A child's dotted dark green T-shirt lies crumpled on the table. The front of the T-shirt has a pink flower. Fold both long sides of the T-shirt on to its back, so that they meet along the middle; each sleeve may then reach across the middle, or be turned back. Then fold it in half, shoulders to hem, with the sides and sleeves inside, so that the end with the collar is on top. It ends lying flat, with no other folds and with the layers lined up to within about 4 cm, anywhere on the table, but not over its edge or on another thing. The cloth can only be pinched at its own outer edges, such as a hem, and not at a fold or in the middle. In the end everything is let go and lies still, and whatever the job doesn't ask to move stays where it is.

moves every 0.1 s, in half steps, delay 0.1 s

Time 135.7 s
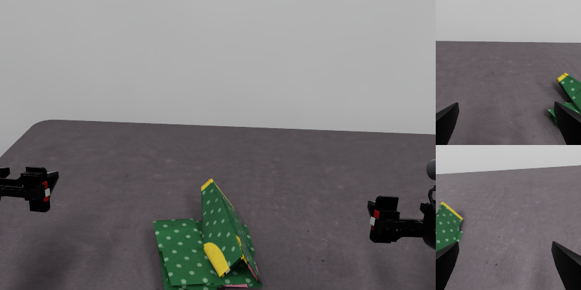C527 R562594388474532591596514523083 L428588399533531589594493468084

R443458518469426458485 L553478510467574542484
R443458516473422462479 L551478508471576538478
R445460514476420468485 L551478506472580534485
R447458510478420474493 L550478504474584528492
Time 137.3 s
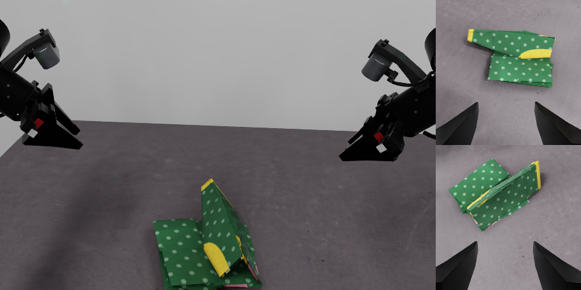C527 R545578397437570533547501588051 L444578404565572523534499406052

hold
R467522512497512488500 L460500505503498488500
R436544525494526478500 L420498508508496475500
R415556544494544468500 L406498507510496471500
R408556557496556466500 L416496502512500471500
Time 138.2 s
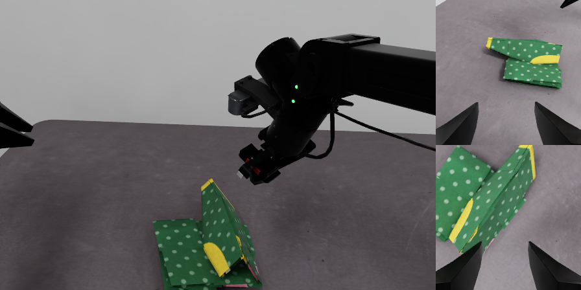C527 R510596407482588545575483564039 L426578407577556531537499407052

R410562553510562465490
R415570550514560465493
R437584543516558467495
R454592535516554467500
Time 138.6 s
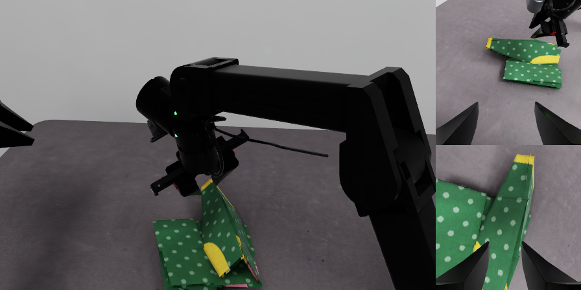C527 R491608415512586549585465540029 L426577407577556531537499407052

R486586529516546471500
R511580519514540473500
R517540513511526481500
R517512509509512489500
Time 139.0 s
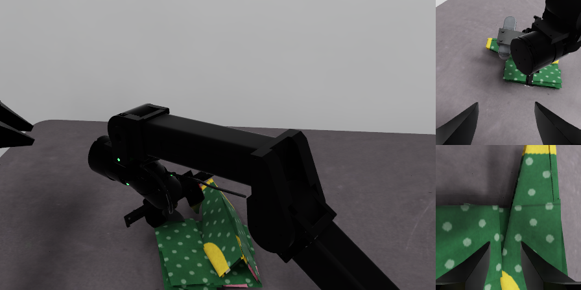C527 R486626419539579547585450515028 L426577407577556531537499407052

R512496505508504493500
R507494510508502495500
R507494510508502495500
R507496508508502495500
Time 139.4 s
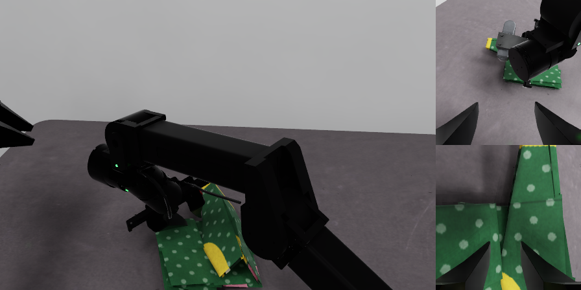C527 R487625419540578548585449513028 L426577407577556531537499407052

R506502504504502496500
hold
hold
hold
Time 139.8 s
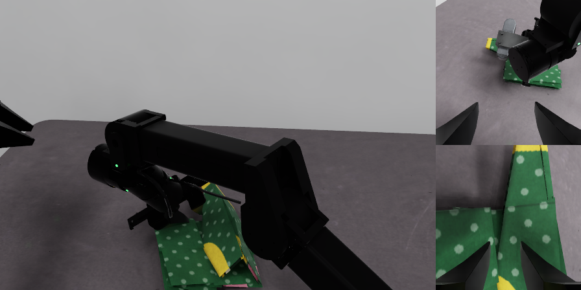C527 R487624420541577549584447511028 L426577407577556531538499407052

hold
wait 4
R507512510502500494500
R515522519505498488500
R518526521503498488500
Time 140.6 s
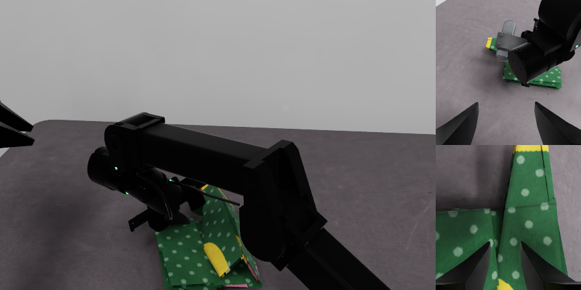C527 R488626420544575550583445511028 L426578407577556531537499407052

R512520521503498492500
R507512514504498496500
R505510508
R500502504500500500472
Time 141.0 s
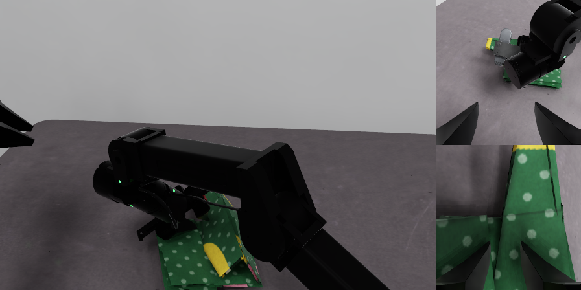C527 R491631423548571552578439511028 L426578407577556531537499407052

R498496504500500502472
R500498502498500500486
R502502500498500500488
R502502500498500500488
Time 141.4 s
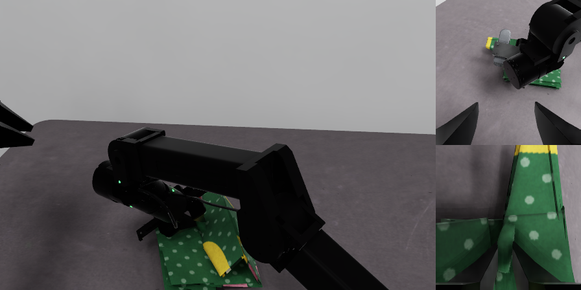C527 R490630424548571552579439510013 L426578407577556531537499407052

R502500500498500502488
hold
R498496500
hold
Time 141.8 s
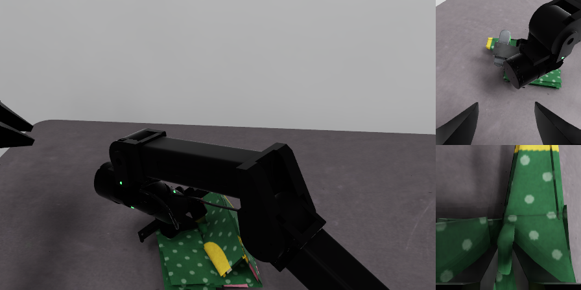C527 R491631423548571551579439511013 L426578407577556531537499407052

hold
hold
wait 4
R494468500499500516490
R486434501496500534490
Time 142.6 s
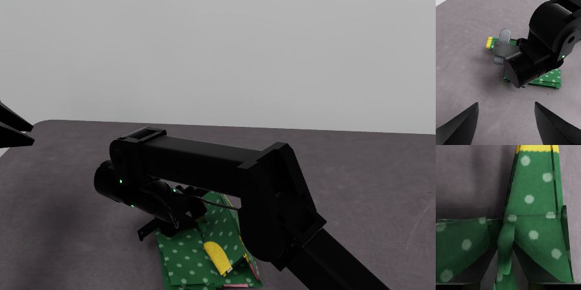C527 R490630423546573550580442512013 L426578407577556531537499407052

R494402506498500550490
R509398509496500554490
R513398513494500557490
R509398513494500559490
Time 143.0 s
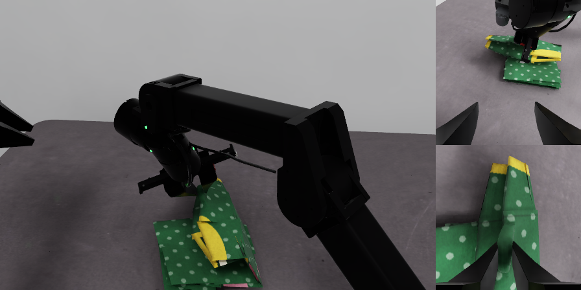C527 R491609425518586548596474511013 L426578407577556531537499407052

R505398512496502558490
R501396512498504558490
R501396516500508558490
R503394520500510558490
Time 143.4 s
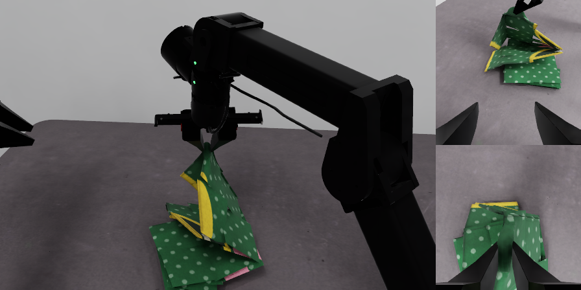C527 R493588427487587547599511508013 L426578407577556531538499407052

R508396524502512558490
R510398525504514558490
R510396531508516558490
R511394537510518557490
